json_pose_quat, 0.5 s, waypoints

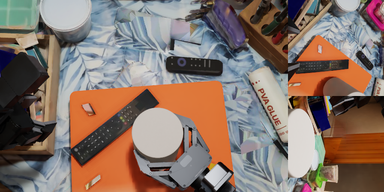R 279 -20 186, 73 68 -5, 68 -74 -4, 91. L 309 180 250, 26 -34 -90, -80 -60 0, 52. Camera 140 1 998, 25 -1 -97, -5 -100 0
{"right": {"position": [0.279, -0.020, 0.186], "rotation": [0.263, -0.680, -0.251, -0.636], "gripper": 0.091}, "left": {"position": [0.309, 0.180, 0.250], "rotation": [0.099, 0.874, -0.434, 0.195], "gripper": 0.052}}

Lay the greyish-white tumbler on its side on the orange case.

{"right": {"position": [0.283, -0.023, 0.212], "rotation": [0.321, -0.765, -0.255, -0.496], "gripper": 0.073}, "left": {"rotation": [0.099, 0.874, -0.434, 0.196], "gripper": 0.053}}
